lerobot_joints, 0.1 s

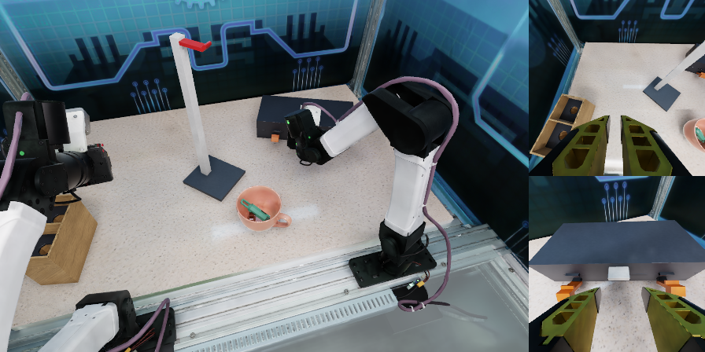R joints 23 104 44 23 39 25, 431 -240 79, 82 -34 -47, -38 -93 0, 55. L joints -8 46 59 -52 -6 -6, 248 285 277, 77 1 -64, 0 -100 0, 14. Camera -225 73 694, 64 -17 -75, -26 -96 0
{"right_j1.pos": 22.9, "right_j2.pos": 103.8, "right_j3.pos": 44.3, "right_j4.pos": 22.8, "right_j5.pos": 38.8, "right_j6.pos": 25.1, "right_grip.pos": 59, "left_j1.pos": -8.3, "left_j2.pos": 46.4, "left_j3.pos": 59.0, "left_j4.pos": -52.3, "left_j5.pos": -6.3, "left_j6.pos": -6.1, "left_grip.pos": 15}

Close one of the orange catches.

{"right_j1.pos": 25.9, "right_j2.pos": 102.1, "right_j3.pos": 45.7, "right_j4.pos": 15.2, "right_j5.pos": 40.3, "right_j6.pos": 29.8, "right_grip.pos": 14, "left_j1.pos": -8.3, "left_j2.pos": 46.4, "left_j3.pos": 59.0, "left_j4.pos": -52.3, "left_j5.pos": -6.3, "left_j6.pos": -6.1, "left_grip.pos": 15}
